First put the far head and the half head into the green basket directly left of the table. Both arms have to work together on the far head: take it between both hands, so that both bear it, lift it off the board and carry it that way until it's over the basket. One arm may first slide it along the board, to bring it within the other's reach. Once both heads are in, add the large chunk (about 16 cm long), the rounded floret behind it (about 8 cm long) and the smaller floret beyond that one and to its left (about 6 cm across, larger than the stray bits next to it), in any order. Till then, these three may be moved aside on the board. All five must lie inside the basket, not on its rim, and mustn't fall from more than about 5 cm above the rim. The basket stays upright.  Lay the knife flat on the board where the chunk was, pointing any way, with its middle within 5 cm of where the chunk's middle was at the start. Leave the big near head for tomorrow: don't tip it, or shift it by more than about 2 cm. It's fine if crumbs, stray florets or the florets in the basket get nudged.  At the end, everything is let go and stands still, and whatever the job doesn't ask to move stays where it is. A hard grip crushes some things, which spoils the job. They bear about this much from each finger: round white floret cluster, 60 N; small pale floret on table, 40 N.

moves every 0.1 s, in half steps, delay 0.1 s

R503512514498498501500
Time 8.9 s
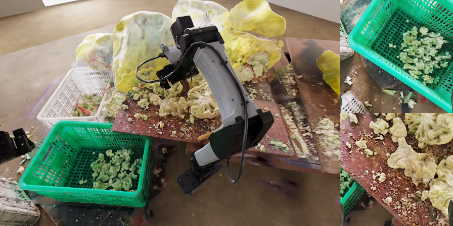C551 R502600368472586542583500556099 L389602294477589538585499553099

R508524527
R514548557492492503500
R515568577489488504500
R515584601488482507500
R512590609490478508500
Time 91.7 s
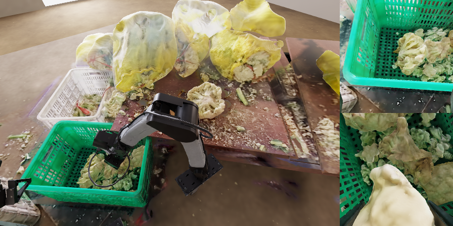C551 R437681321461592508540509591057 L371635285498575567600499504098

R487558492500496511500
R485522495502496510500
R490504495501498508500
R498498494501498504532
R505500492500498500532
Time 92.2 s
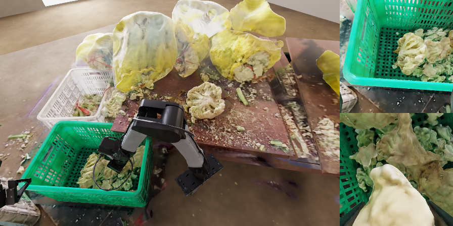C551 R435691321457590508539511591063 L371635285498575567600499504098

R512504491499498496518
R514506491
R514506493
R513504495
R511502496
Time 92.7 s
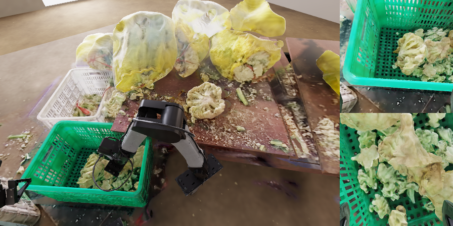C551 R434691320457590507539511592088 L371635285498575567600499504098

R508500497
R504498499
hold
hold
R498496501
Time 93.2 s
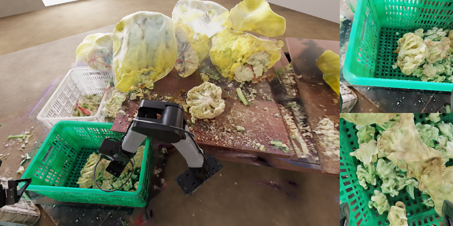C551 R436692320459591507539511592088 L371635285498575567600499504098

R496496501
R496494501
R496494501
R496496501
R496496501
R496496501
R496496501
R504476501
R512458498
R520420497
R526398497
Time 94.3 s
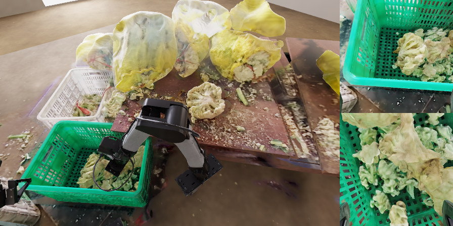C551 R436687320457590507538511592088 L371635285498575567600499504098

R526376497
R520364497499500492500
R515366499499500492500
R518378498498500488500
R526420497498500484500
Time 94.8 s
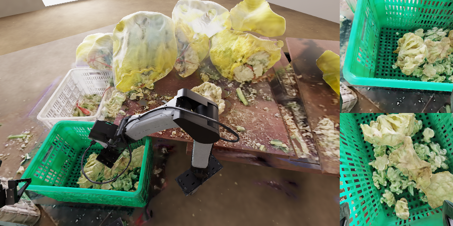C551 R436658320452587508538513592088 L371635285498575567600499504098

R528450496498500482500
R526484497498500484500
R520498497498500488500
R510500498500500494500
R503496501
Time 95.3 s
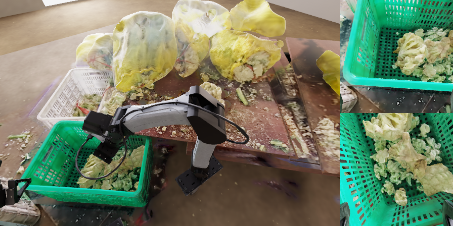C551 R439649319458590507538511592088 L371635285498575567600499504098

R498494501
R496492501
R494492502
R494492502
R496496501
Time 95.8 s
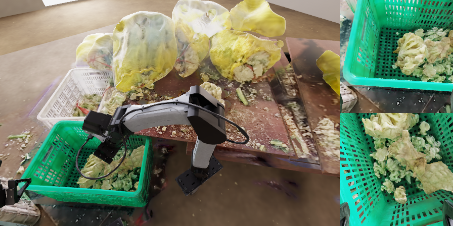C551 R439649319458591507538511592088 L371635285498575567600499504098

hold
hold
hold
hold
hold
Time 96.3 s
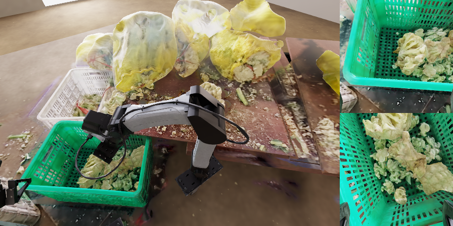C551 R439648319458590507538511592088 L371635285498575567600499504098

hold
hold
hold
hold
hold
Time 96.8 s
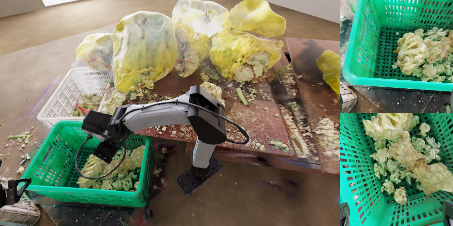C551 R439648319458590507538511592088 L371635285498575567600499504098

hold
hold
hold
hold
hold
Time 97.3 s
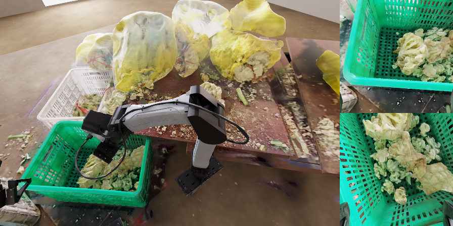C551 R439648319458590507538511592088 L371635285498575567600499504098

done
